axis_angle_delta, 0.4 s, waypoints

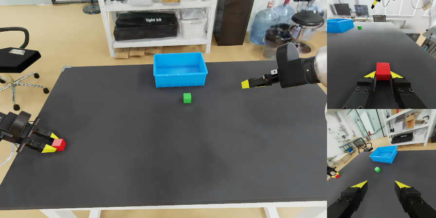R 687 -255 179, 53 56 -64, 46 -82 -33, 60. L 599 408 19, -3 -77 -64, -100 4 0, 29. Camera 172 24 602, 70 1 -71, -2 -100 -3

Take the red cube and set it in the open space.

right position: -3.5 5.8 -0.1; rotation: -0.10 -0.31 0.94 18.0; gripper: 6.0
left position: -0.1 -0.9 6.5; rotation: 0.06 0.29 0.95 0.1; gripper: 0.0
